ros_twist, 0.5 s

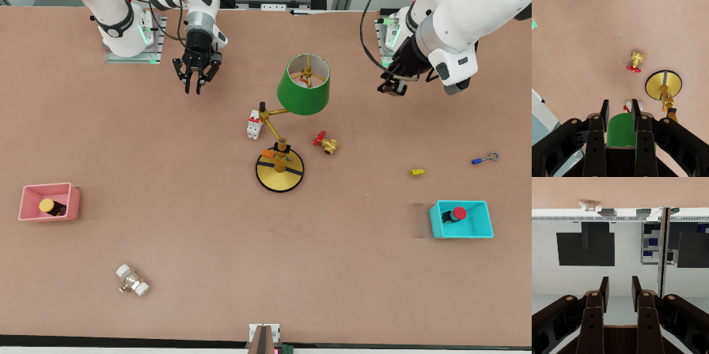R 328 -215 213, 99 -6 -12, 6 100 0, 29. L 408 277 365, -18 -19 -97, 94 -31 -12, 32. Camera 889 6 1027, -34 -1 -94, -1 100 0

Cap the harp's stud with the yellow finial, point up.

right_twist: {linear: {x: 0.000, y: 0.000, z: 0.000}, angular: {x: 0.00, y: 0.00, z: 0.00}}
right_gripper: {position: 0.029}
left_twist: {linear: {x: 0.080, y: 0.211, z: -0.147}, angular: {x: -0.02, y: -0.09, z: 0.40}}
left_gripper: {position: 0.041}
